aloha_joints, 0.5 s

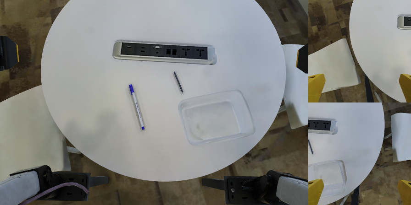R joints -12 77 97 -83 -7 -11, 276 -348 310, 46 3 -89, 2 -100 -2, 94. L joints 13 76 98 -84 5 12, 270 360 320, 48 3 -88, 1 -100 -3, 94. Camera 40 9 710, 31 1 -95, 2 -100 0
[0.235, 1.329, 1.709, -1.466, 0.094, 0.216, 1.00, -0.208, 1.345, 1.687, -1.453, -0.115, -0.194, 1.00]

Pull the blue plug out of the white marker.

[0.032, 1.292, 1.559, -1.417, -0.008, -0.014, 0.93, -0.208, 1.345, 1.687, -1.453, -0.115, -0.194, 1.00]
